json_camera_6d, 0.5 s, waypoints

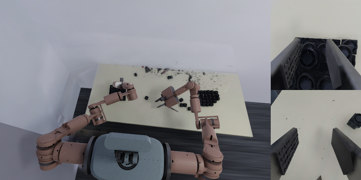R 192 120 1282, -63 48 61, -27 -87 41, 47. L -150 -51 1343, -34 -9 93, 93 8 35, 33. Camera 1293, 1 -43 -90
{"right": {"position": [0.192, 0.120, 1.282], "rotation": [-0.729, -0.095, -0.678, -0.266, -0.873, 0.408], "gripper": 0.047}, "left": {"position": [-0.150, -0.051, 1.343], "rotation": [0.105, -0.993, -0.053, 0.933, 0.080, 0.351], "gripper": 0.033}}

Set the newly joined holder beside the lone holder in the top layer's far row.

{"right": {"position": [0.190, 0.121, 1.282], "rotation": [-0.729, -0.094, -0.678, -0.267, -0.873, 0.407], "gripper": 0.048}, "left": {"position": [-0.150, -0.057, 1.328], "rotation": [0.105, -0.993, -0.051, 0.932, 0.080, 0.354], "gripper": 0.037}}
